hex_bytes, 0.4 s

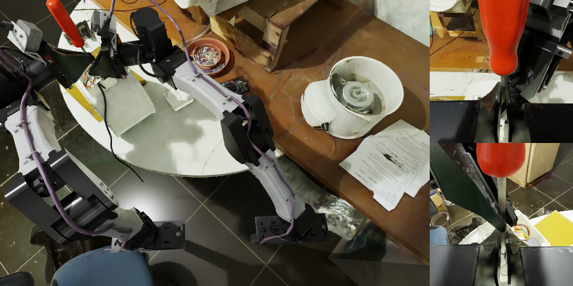R -312 538 428, -98 1 -18, -18 2 98, 5. L -305 490 429, 67 1 74, 75 -2 -67, 5. Camera 798, 0 92 38, 100 0 0

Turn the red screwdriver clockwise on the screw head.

7E480B7FF7FE81B7F8FFF7F77FB7FA81C8028097E2
